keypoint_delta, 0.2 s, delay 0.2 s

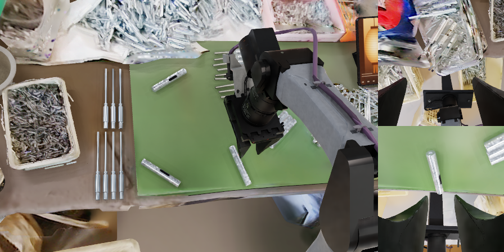R 252 801 311, 1 100 0, 96 -1 27, 34. L -372 556 247, -2 89 46, 100 -1 8, 87. Camera 870, 15 91 40, 99 -17 0

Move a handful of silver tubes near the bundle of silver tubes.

R496505494502499493490501501 L500500500500500500500500500
